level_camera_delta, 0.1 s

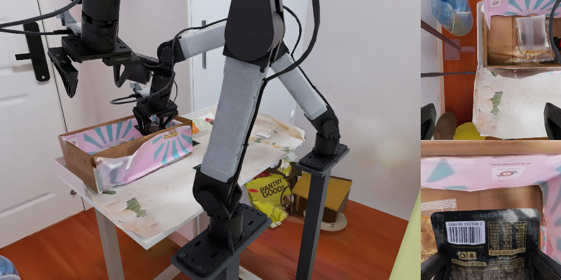R -176 320 825, -29 92 26, 68 1 73, 70. L -227 130 568, -32 90 29, 67 0 74, 98. Camera 401, 0 40 92, 100 1 0

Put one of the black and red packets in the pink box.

R502534499503502498495 L500500500500500500501
